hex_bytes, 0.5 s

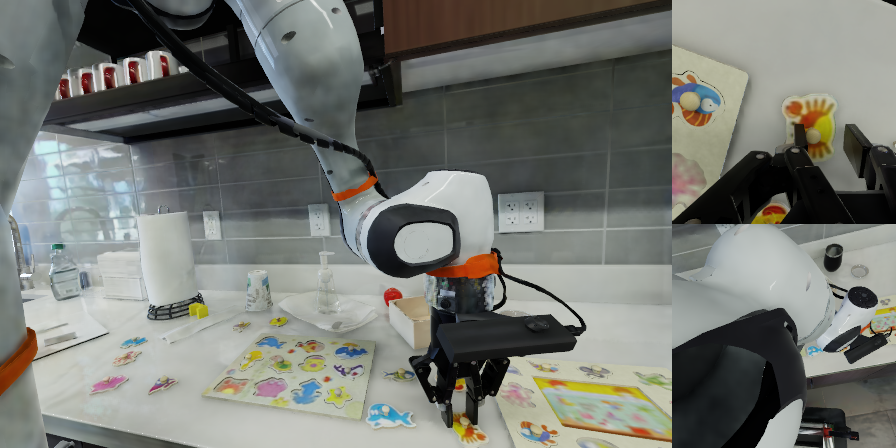R 156 327 361, 0 100 0, -100 0 -6, 29. Camera 352, -1 11 99, 100 7 0

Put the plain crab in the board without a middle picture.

7FD804800800800800A64
